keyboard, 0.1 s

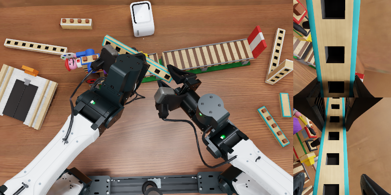R 61 644 280, -58 14 80, 39 -82 42, 57. L -13 630 316, 31 54 78, 37 -83 42, 31. Camera 910, 1 95 31, 100 -1 0

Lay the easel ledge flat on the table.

R> x40 L> x31
